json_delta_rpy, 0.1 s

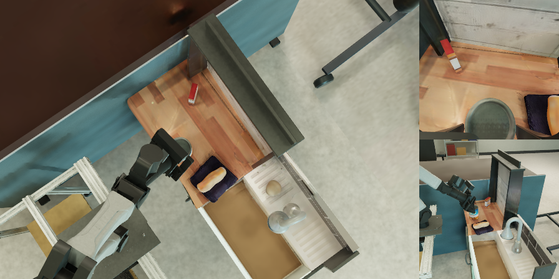R 281 98 67, 77 13 -63, 17 -99 1, 74. Camera 292 -45 1339, 7 9 -99, 82 -57 0

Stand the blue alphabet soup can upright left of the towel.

{"arm": {"position": {"x": -2.8, "y": 0.2, "z": 19.4}, "rotation": {"roll": 0.0, "pitch": -0.1, "yaw": 0.1}}}
